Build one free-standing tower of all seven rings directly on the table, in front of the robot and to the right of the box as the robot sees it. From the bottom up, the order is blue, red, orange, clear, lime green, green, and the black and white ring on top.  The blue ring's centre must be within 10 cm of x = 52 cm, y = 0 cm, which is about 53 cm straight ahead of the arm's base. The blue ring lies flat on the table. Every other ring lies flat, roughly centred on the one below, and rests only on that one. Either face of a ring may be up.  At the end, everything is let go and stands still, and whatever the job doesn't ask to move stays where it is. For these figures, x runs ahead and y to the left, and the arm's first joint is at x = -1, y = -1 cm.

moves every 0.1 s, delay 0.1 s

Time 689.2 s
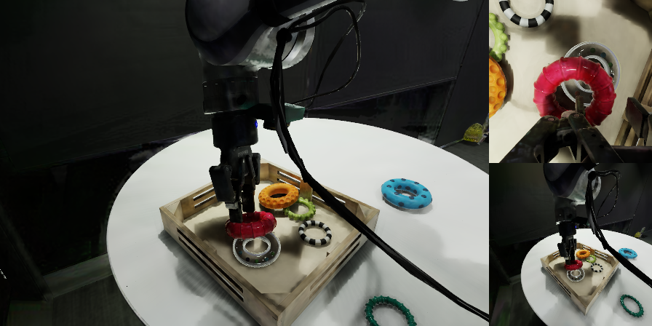C529 R496578341506594467457473414047e589492296

R499511493499501503500
R499508493499500503500
R498508493499500504500
R498509492499500504500
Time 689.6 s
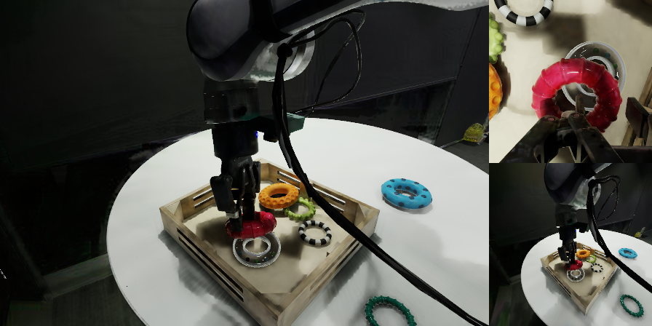C529 R496583340506595468457473414047e589492296

R498509492499500504500
R499506492498500504500
R499502493498500504500
R498500494498500504500
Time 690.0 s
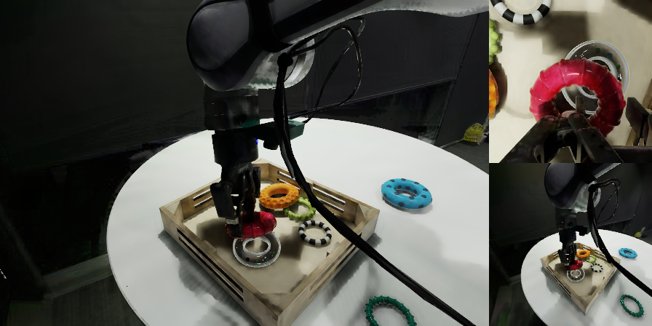C529 R496585340506595468457474414047e589492296

R498499495498500504500
R498499495498500504500
R500500494498500503500
R503500494
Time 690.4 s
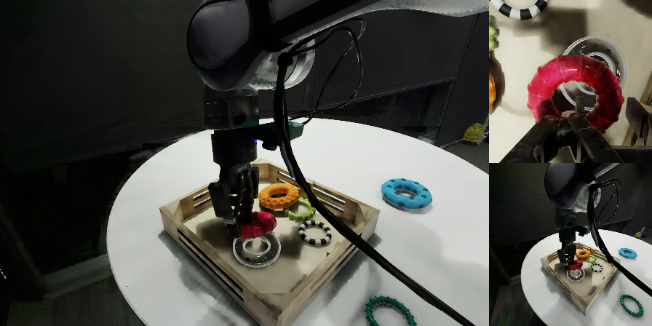C529 R495585340503595468457472414047e589492295

R505501495
R504502497
R503502499
hold
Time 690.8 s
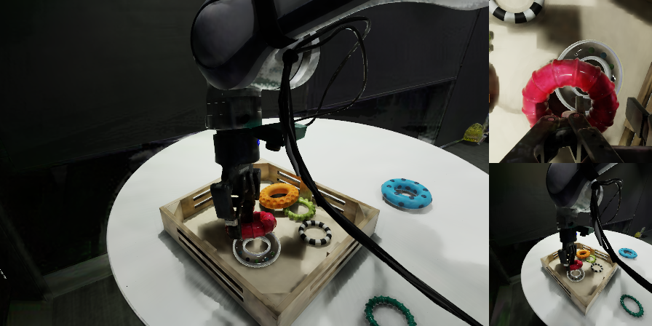C529 R496585338502594467457471414047e590489295

hold
hold
hold
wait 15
R500501500500500500460
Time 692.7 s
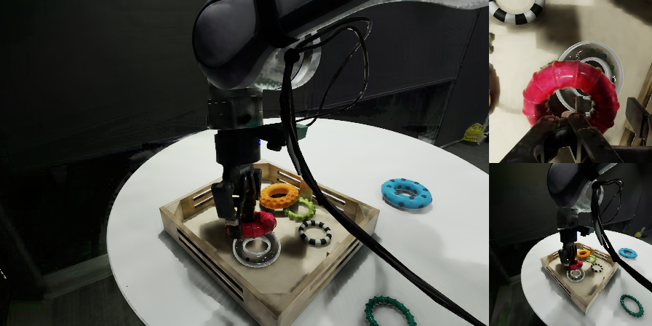C529 R496585338502594467457471414047e590489295

R500501500500500500460
R500501500500500500460
R500501500500500500466
R500501500500500500472
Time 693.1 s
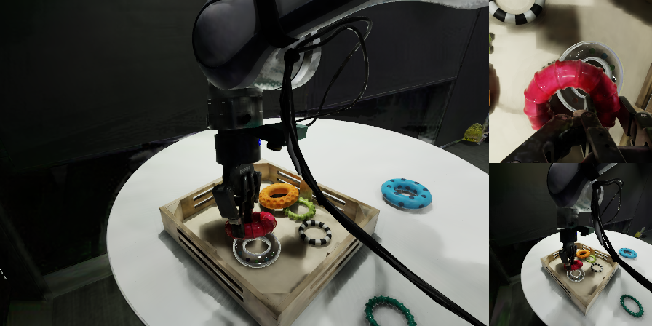C529 R496585338502594467457471414028e590489295

R500501500500500500472
R500501500500500500472
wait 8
R500492500
R500483500
R504463502502500500490
R510445503504500500490
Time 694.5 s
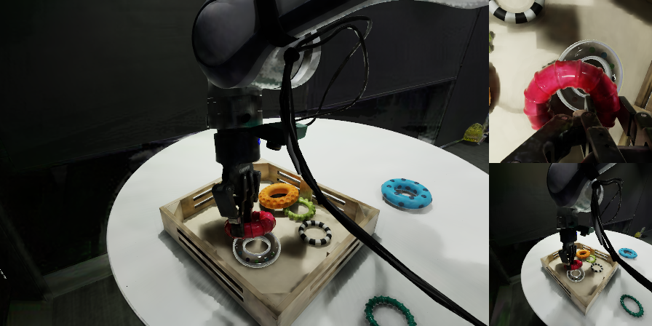C529 R495584339501594467458471414028e591488295

R527445505505500499490
R543452507506501498490
R555465507506501497490
R562479506506501498490
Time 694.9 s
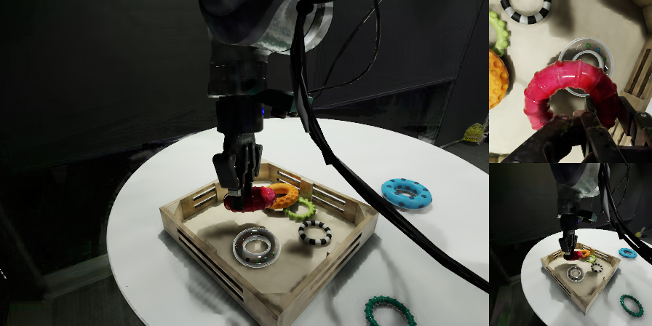C529 R497572342499596471458473414028e594482293

R564489506507500499490
R566494505507499499490
R567494503507499499490
R567493503507499500490
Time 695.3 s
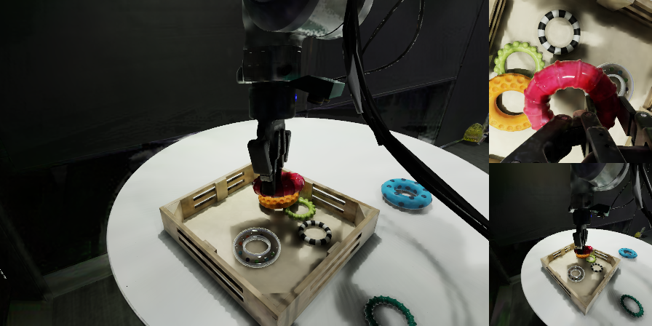C529 R511569347499597477456479413028e602470290

R566492502507499501490
R566492502507499501490
R566492502507499501490
R565492501507499501490
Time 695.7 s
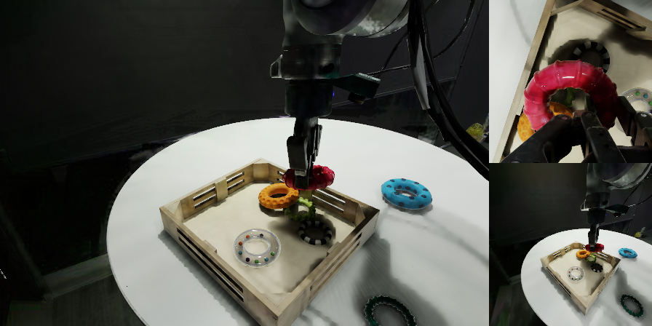C529 R526569352498599483455484412028e610462287

R565493501507499501490
R564493501507499501490
R563493501507499501490
R562493501507498501490
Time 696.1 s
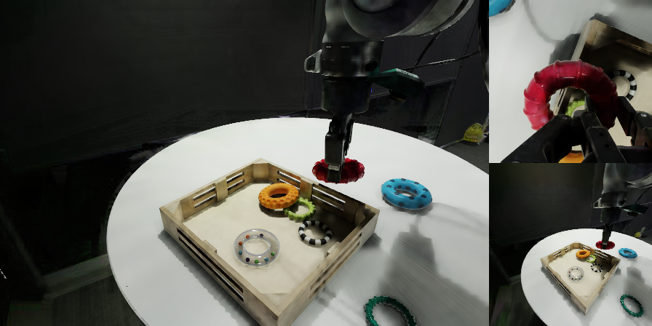C529 R541569356497599489454489412028e619455284

R561493501507498501490
R561493501507498502490
R560494501507498502490
R560495501507498502490
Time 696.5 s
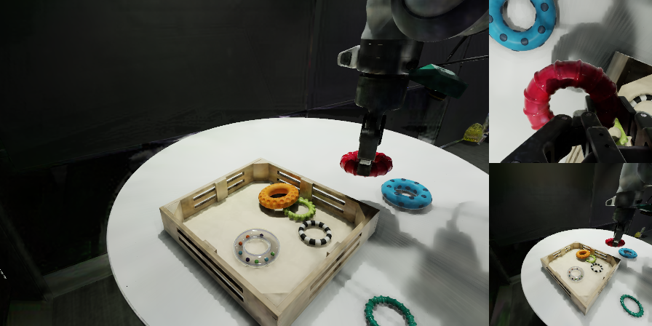C529 R556569361497600496453495412028e627450281

R559496500507498502490
R553504498507498502490
R546510496506498502490
R538513494505498501490
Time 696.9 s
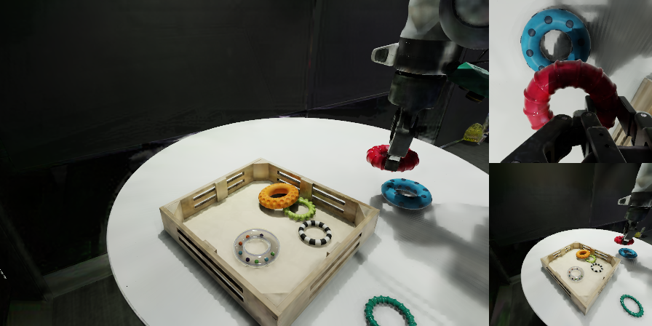C529 R570570365495600503453500412028e635447279

R532513493504498501490
R525509493504498501490
R519508492503498501490
R514507491502497501490
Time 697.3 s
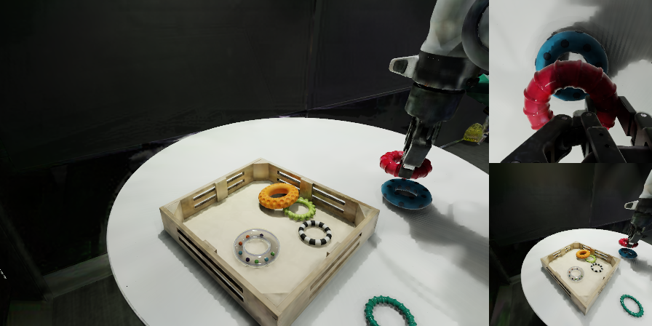C529 R578575366495600506452503412028e637447278

R511506491501497501490
R510506492
R509507493
R508508494
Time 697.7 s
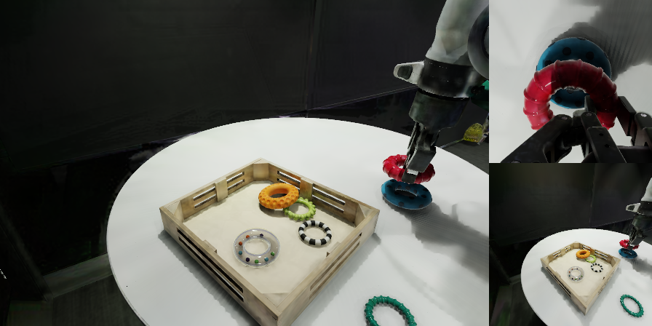C529 R579577365495600507453504412028e637447279

R507510494
R506508494
R505505494
R505502493
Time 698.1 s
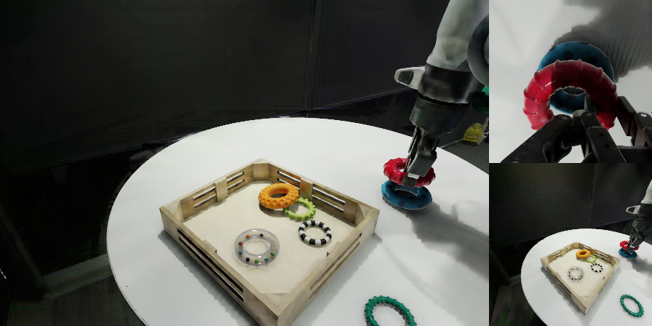C529 R580580365495600508453504412028e636447279

R505501493
R505500493
R505500493
R504499494
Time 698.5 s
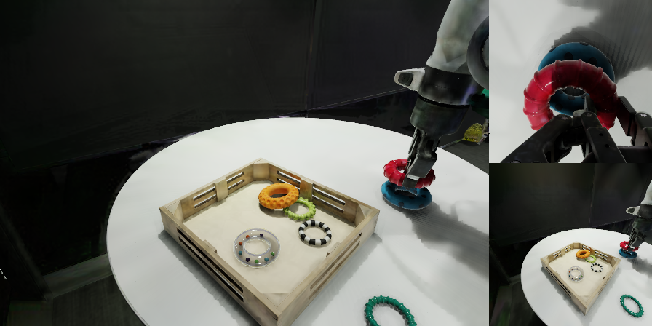C529 R580580365495600508453504412028e636447279

R503498495
R502496496
R501496497
R500497498
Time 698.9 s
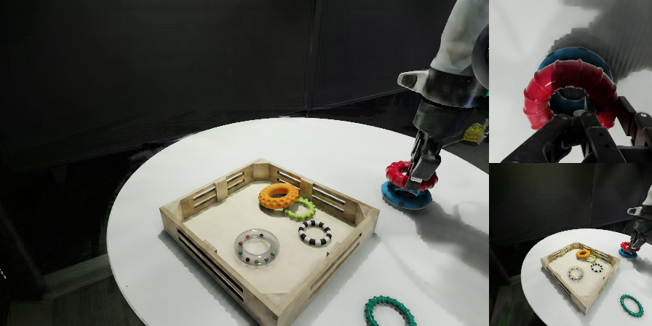C529 R581581364494600508454504411028e637447279

R500498499
hold
hold
hold
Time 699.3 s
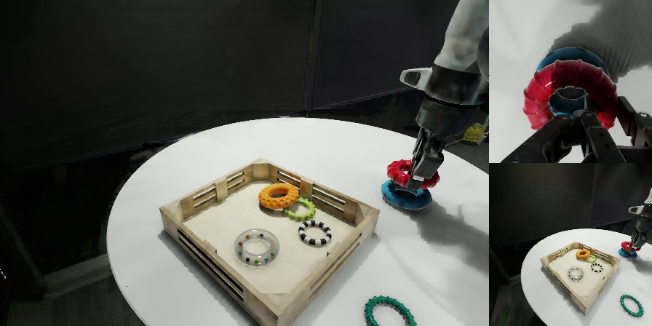C529 R581580364493599508454504411028e638447278

hold
R500505501
R500508501
R500511501
R499512502
R499513503
R498514504
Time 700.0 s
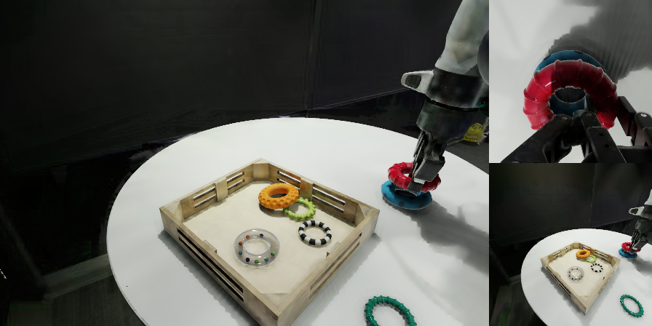C529 R582581363493600507454503411028e638447279

R498511504
R498509504
R497506504
R497505504
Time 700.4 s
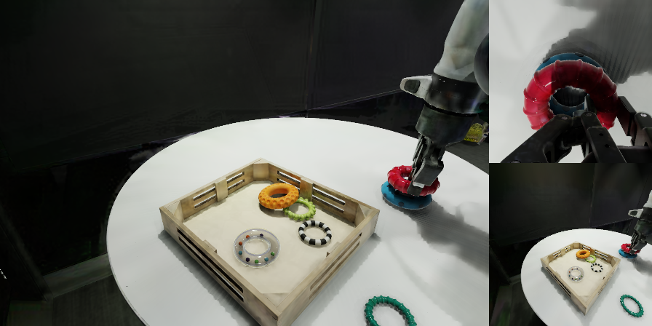C529 R582583363494600507454503411028e637447279

R497504504
R497504503
R497504503
R497503503
R498502503
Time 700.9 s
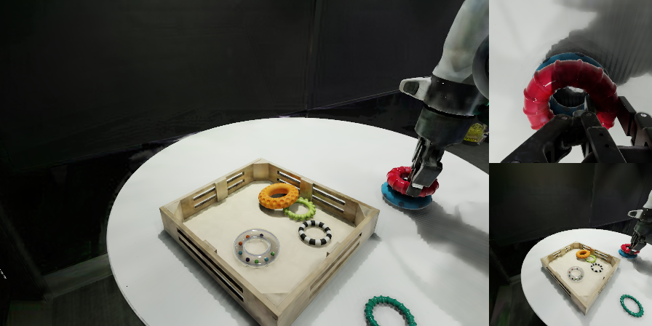C529 R582584363494600507454504411028e636447280

R498500503
R499499503
R499499502
hold
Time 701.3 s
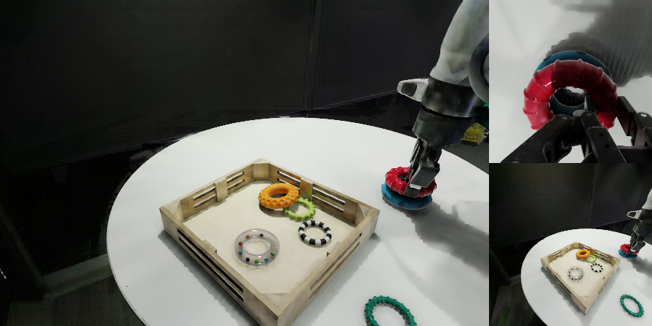C529 R581584364494600508454504411028e635448280

hold
hold
hold
R501500499500500499518
R501500499500500499518
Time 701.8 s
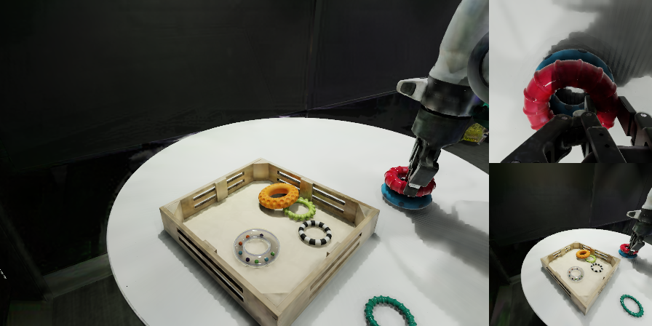C529 R581584364494599508454504411028e635448281

R501500499500500499518
R501500499500500499511
hold
hold
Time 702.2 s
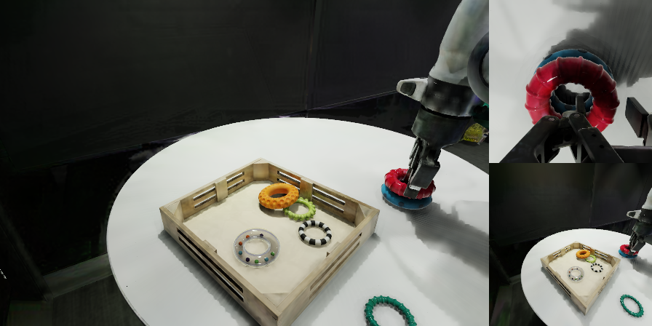C529 R581584364494599508454504411046e635448281

hold
hold
hold
hold
hold
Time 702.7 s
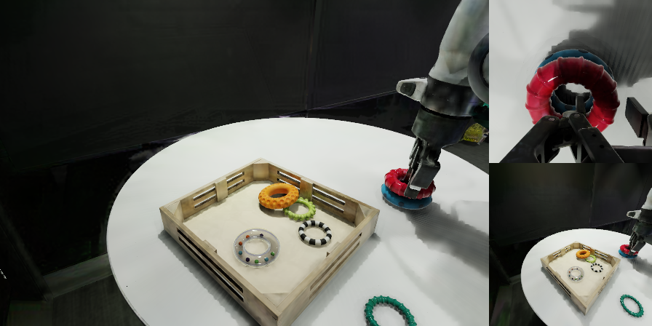C529 R581584364494600508455505411046e635448281

hold
hold
hold
hold
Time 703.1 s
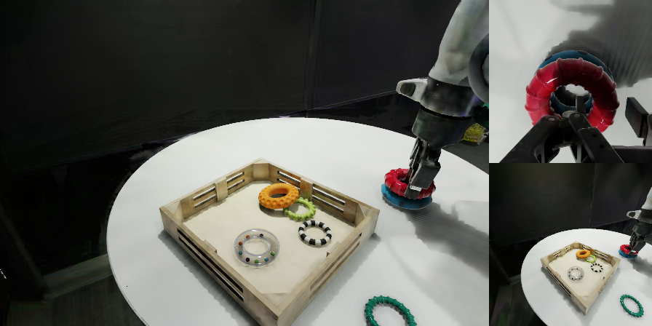C529 R581584364495600508454505411046e635448281

hold
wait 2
R500488500
R500477500
R489461500499500499500
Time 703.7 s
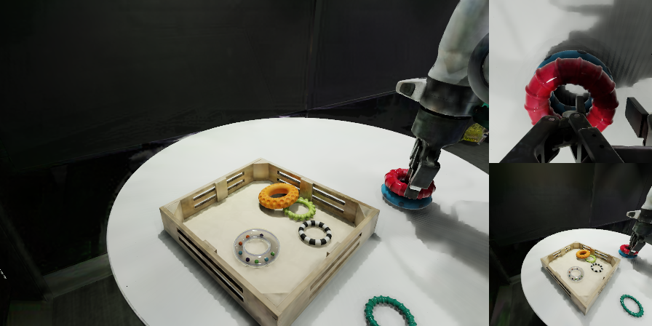C529 R581584364495600508454505411046e635448280

R478448499497501498500
R465456499497501497500
R456470500497501497500
R453487500497501496500
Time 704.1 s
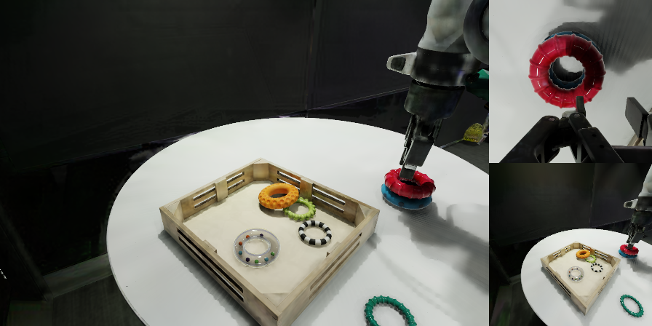C529 R575571364498600505453504412046e637447278

R451499502496501496500
R449505505496501495500
R448507506496501495500
R445507506495501496500
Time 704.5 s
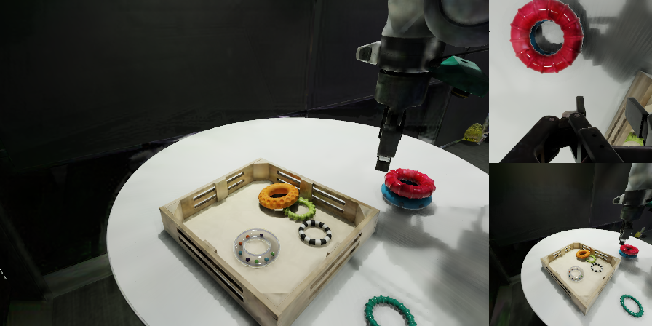C529 R562568363502600503453504412046e630449280

R443507506495501496500
R444506506494501497500
R443506505494502497500
R442505505494502497500
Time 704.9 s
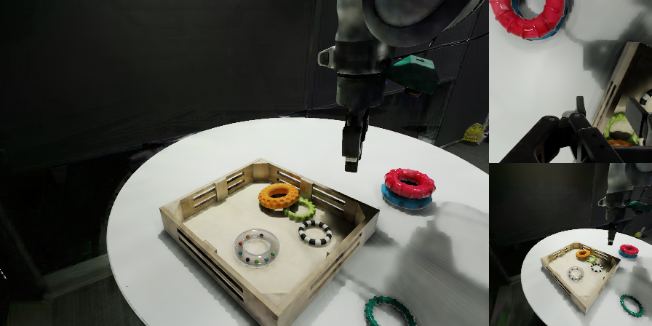C529 R548568364508600500453503412046e619455284

R442505505494502497500
R441506505494501497500
R440506505494501498500
R440507505494501498500
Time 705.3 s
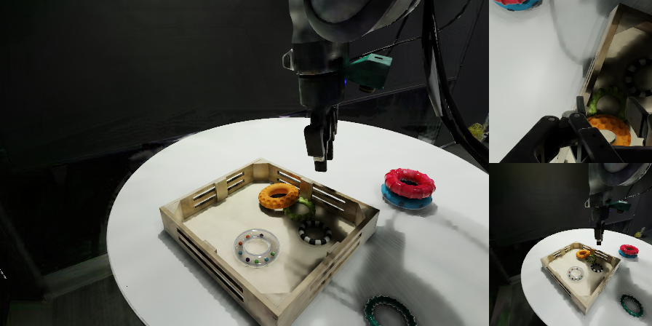C529 R535568365513599495452502413046e609463289

R442509505495501498500
R446510505495501498500
R451511505495501499500
R457511504495501500500
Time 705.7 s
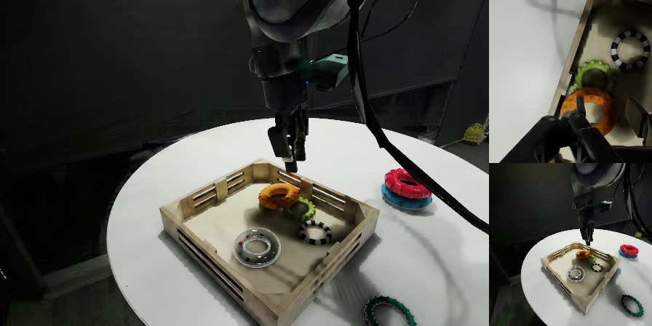C529 R522568365518598492451502413046e599475294

R463510504496501501500
R472509504496500502500
R478511503496500503500
R482512502496501504500
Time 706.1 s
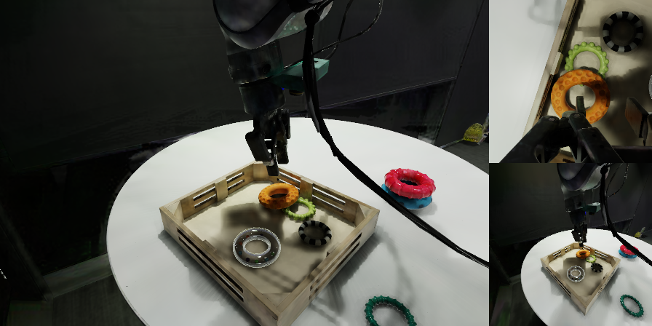C529 R514570365521597491451503413046e593487297

R485513501496501504500
R486513500496501504500
R487513499496500504500
R487513498496500504500
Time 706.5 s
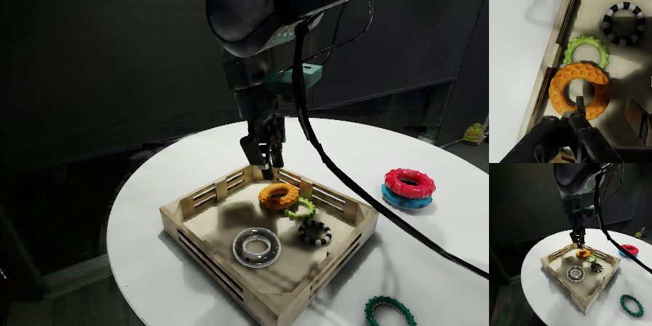C529 R512572366521597491451503413046e591491298

R488511498496501503500
R489509498496501504500
R490506498496501504500
R491505498496500504500
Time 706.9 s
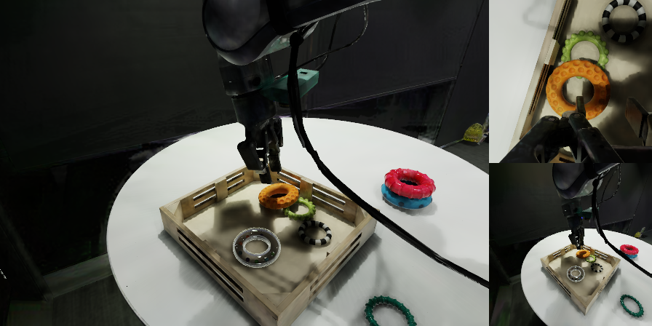C529 R511574366521597491450503413046e590494299

R491504498496500504500
R491504498496500504500
R493504499497500503500
R496503500498500502500
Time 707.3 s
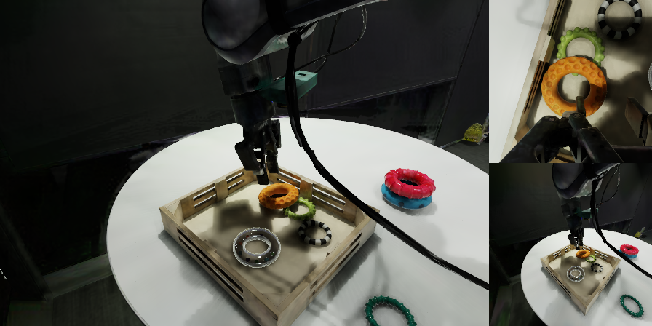C529 R509575366519598489450500413046e590495300

R498502500
hold
hold
hold
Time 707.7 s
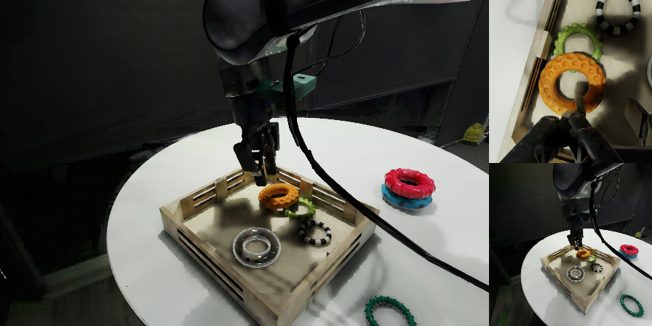C529 R509576366518598488449498414046e590496301

hold
hold
hold
R503511499
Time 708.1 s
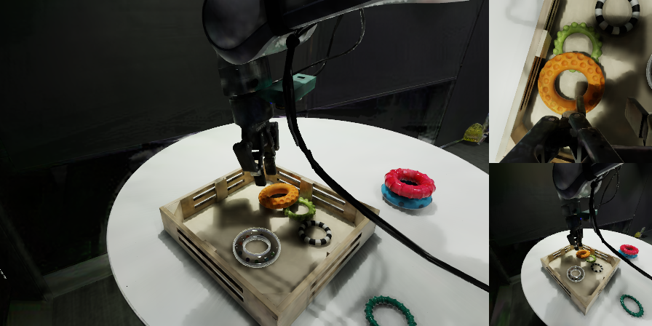C529 R508576366518598488450498414046e590496301

R505520498499500499500
R505521498
R504525498
R503524498
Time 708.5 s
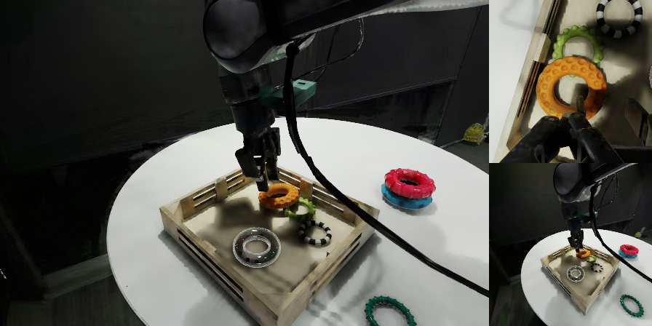C529 R510579365520597486450498413046e590497301

R502522499
R502519498
R502516498
R501512498
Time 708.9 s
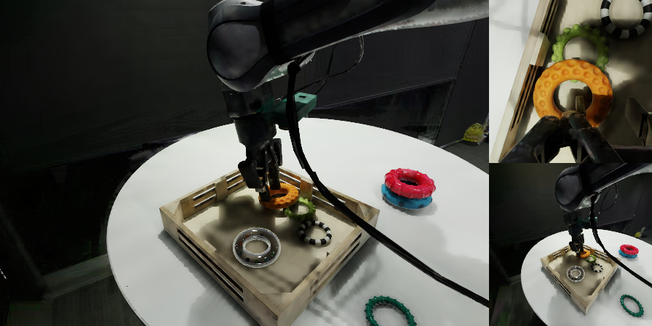C529 R511585365520597486450498414046e590498301

R501511497
R501510497
R501511497
R501510497
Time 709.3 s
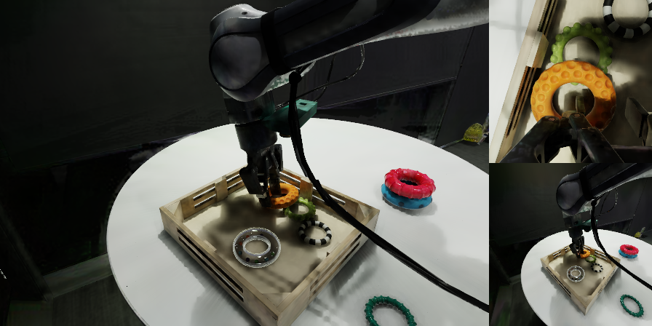C529 R511588364520597486450498414046e590498301

R501507498
R501504498
R500502498
R500502498
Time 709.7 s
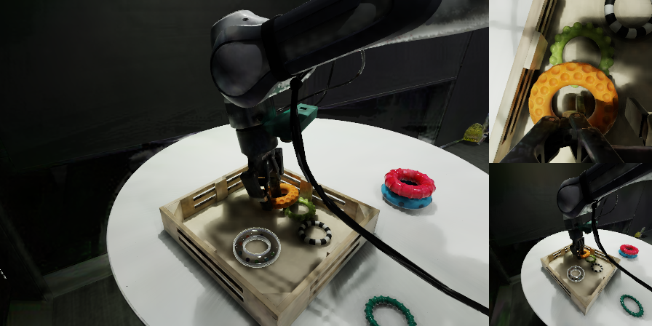C529 R511590364520597486450498414046e590498301

R502501497
R504500496
R505500497
R504501498
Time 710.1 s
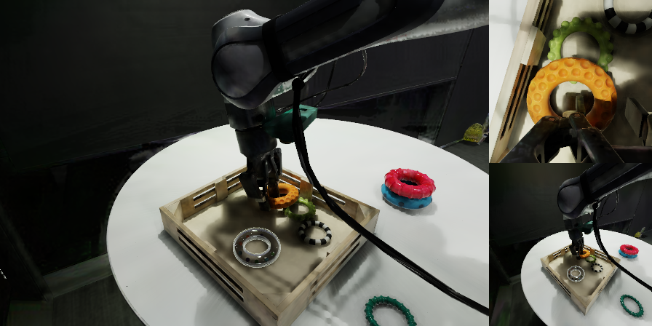C529 R510590364518598487450498413046e590496300

R503501499
R501502500
hold
hold
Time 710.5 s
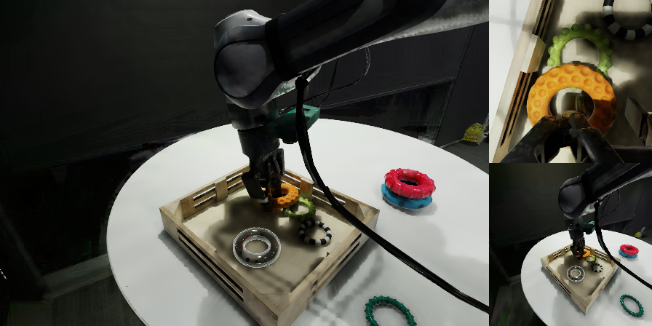C529 R512590363519597487450498414046e590495300

hold
hold
hold
hold
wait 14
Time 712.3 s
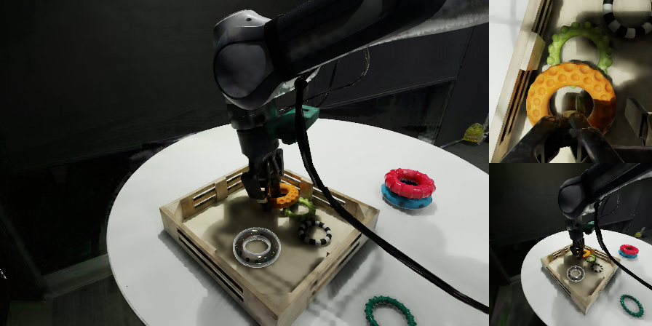C529 R511590364518597487450498413046e590495300

hold
hold
hold
hold
R501499499499500500460
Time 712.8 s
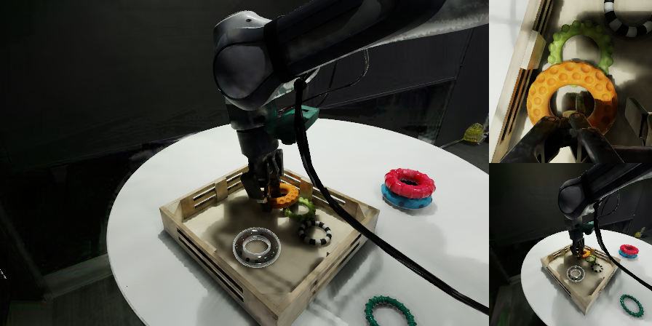C529 R511590364518597487450498414046e590495300

R501499499499500500460
R501499499499500500460
R502499499499500500467
R502499499500500499475
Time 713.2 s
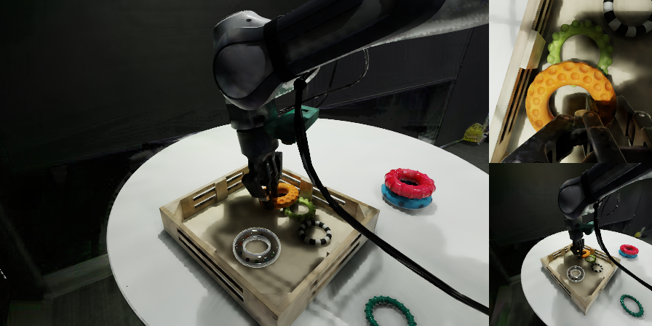C529 R511590364518597487450498414025e590495300

R502499499500500499475
R502499499500500499475
R502499500
R501500500
hold
